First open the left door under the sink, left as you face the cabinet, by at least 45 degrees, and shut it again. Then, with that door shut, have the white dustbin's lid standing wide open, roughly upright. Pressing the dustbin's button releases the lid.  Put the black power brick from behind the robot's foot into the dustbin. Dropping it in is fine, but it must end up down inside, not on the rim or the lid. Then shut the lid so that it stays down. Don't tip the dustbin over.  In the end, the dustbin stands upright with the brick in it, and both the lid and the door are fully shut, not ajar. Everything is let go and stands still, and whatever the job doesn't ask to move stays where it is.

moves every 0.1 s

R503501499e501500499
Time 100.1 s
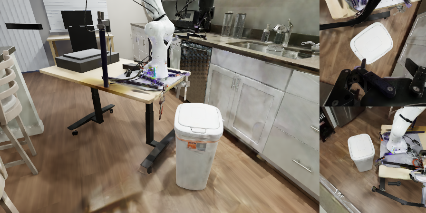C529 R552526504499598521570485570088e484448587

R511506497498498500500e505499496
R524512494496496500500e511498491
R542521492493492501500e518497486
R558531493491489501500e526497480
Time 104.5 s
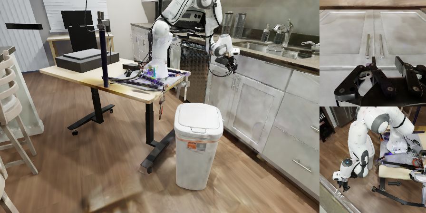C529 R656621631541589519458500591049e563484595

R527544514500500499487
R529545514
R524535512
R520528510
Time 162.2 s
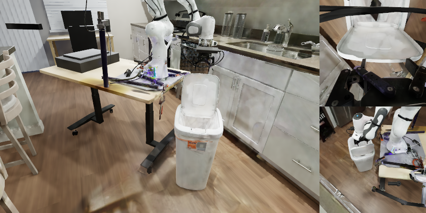C529 R570597556498600500401498515089e499448590

R504490525
R505491525
R506492523
R506492521
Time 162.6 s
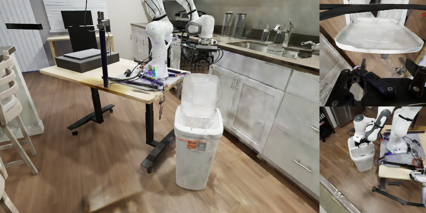C529 R570596562498600500401498515089e496448592

R505492518
R505492516
R505492514
R505492514
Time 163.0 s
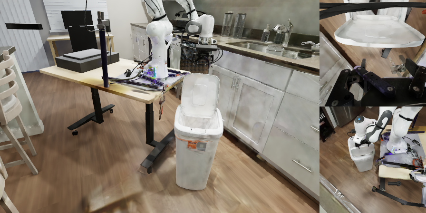C529 R571595566498600500401498515089e495448593

R505493514
R504493512
R503493509
R503493507
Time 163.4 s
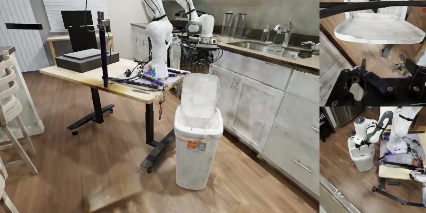C529 R571595567498600500401498515089e494448594

R503493506
R503494505
R503494506
R503494505
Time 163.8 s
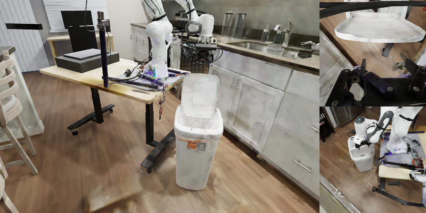C529 R572595568499600500401499516089e493448594

R502496503
R500498501
R500499499
R499501499
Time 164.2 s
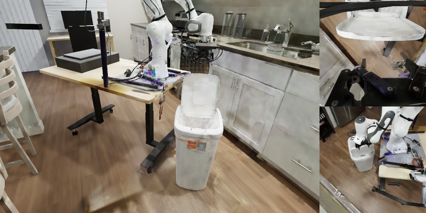C529 R572593569500600500401500516089e492448595

hold
hold
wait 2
R501516499
R501531499
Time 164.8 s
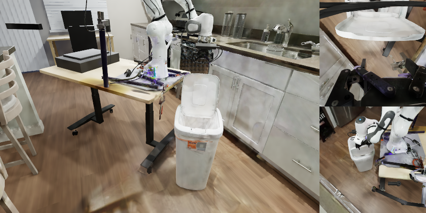C529 R572594569500600500401500516089e493448595

R502544499
R500547487
R499545474
R500537469
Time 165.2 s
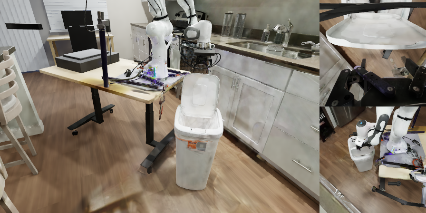C529 R570605566499600499401499516089e505448588

R500526461
R501516456
R502509451
R501506448
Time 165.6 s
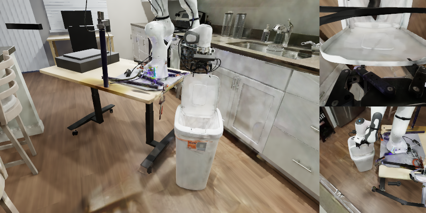C529 R568609554499600500401499517089e513449580

R499506446
R498506446
R497509446
R496511446
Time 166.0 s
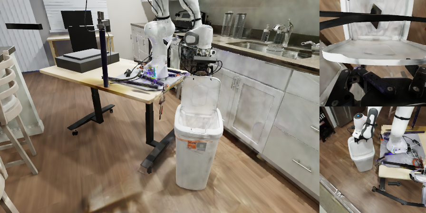C529 R566609540500600500401500517089e514450574

R496512446
R496516446
R496519446
R495521446
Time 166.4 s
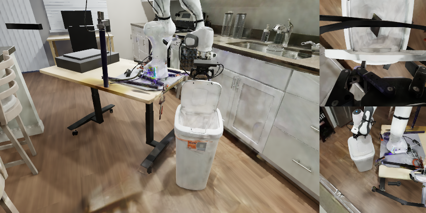C529 R564611526500600500401500517089e516452567

R495526447
R495529447
R495532448
R495537449
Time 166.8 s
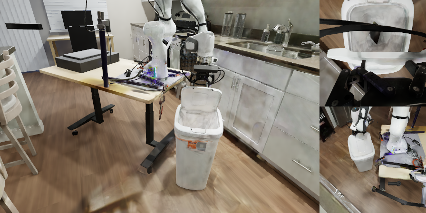C529 R562615513500600501401500517089e520456557

R495540451
R495543452
R495547455
R495550457
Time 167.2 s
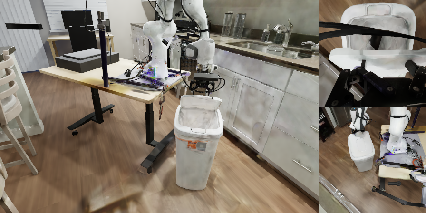C529 R560624501500600501401500517089e524463546

R495552459
R495555462
R495557464
R495558466
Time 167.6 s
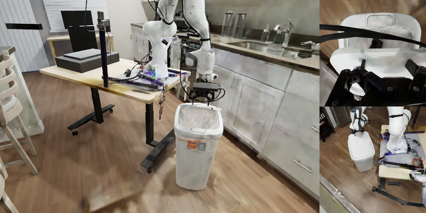C529 R559635491500600501401499517089e528472535

R495560469
R495562472
R495563475
R496558480
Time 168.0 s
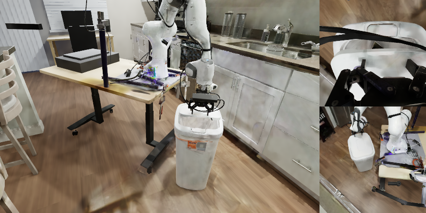C529 R558648485500600501401499517089e530483526

R496552485
R497542489
R497534493
R496527495
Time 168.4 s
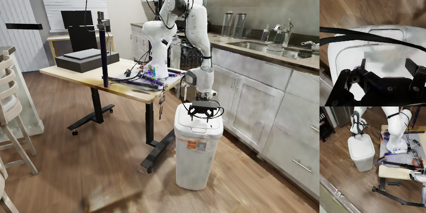C529 R559656482500600501402499517089e532491522

R495522496
R495497497
R494472498
R494448499
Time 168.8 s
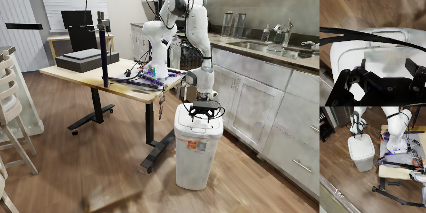C529 R560654480500600500401500517089e532490522

R492430503
R489444508
R488464512
R487486514
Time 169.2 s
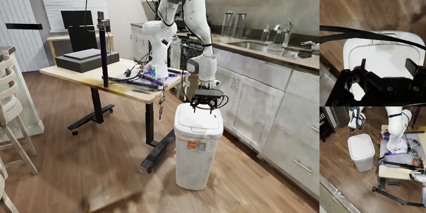C529 R560637478501600498401501517089e528478529

R488502514
R490508511
R492508509
R494506505
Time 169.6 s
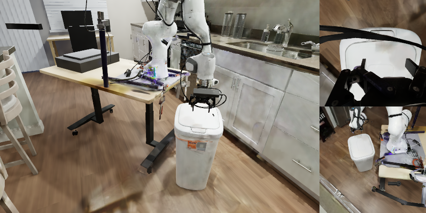C529 R558637481500600500401500516089e527476530

R497505502
R500504500
R502503499
R503502499
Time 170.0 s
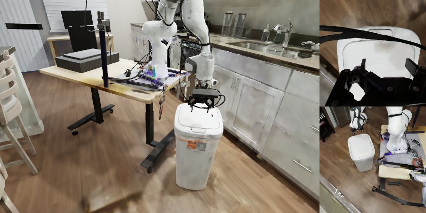C529 R557638482499600501401499515089e526476529

R503501498
R502501497
R502501497
R501501497
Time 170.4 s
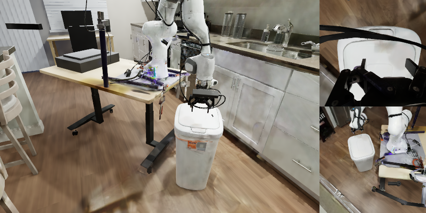C529 R557638482500600501401499516089e526477529

R501501498
hold
hold
hold
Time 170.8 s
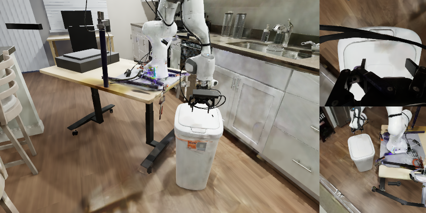C529 R558638482500600501401500516089e526477529

hold
hold
hold
hold
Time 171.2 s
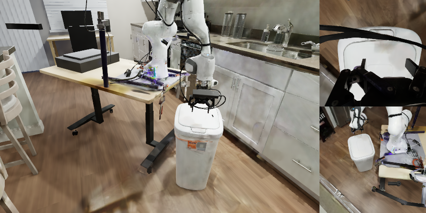C529 R558638482500600501401500516089e526477529

hold
hold
hold
hold
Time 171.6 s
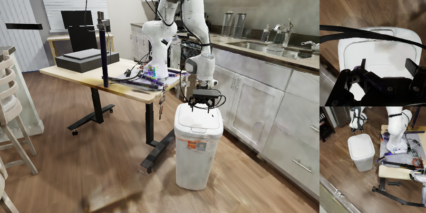C529 R558638481500600500401500516089e526477529

hold
hold
hold
hold
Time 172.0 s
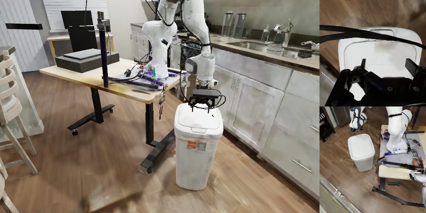C529 R558638481500600500401500516089e526477529

done
